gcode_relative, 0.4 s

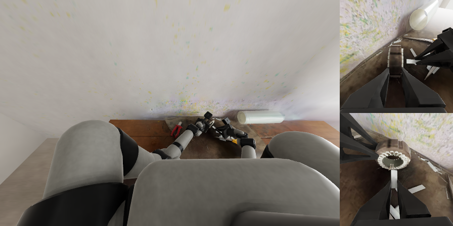R 491 -311 44, 65 48 -59, 59 -81 -2, 13. L 525 -230 73, 51 -69 -50, -80 -60 1, 27. Base. Camera 64 60 681, 69 0 -72, -1 -100 -1

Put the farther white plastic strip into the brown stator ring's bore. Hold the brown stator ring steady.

T1 G91 G1 X-1.6 Y3.4 Z-0.7 A0.1 B-0.6 C4.1 S8.3
T2 G91 G1 X0.0 Y0.0 Z0.0 A0.0 B0.0 C0.0 S22.5
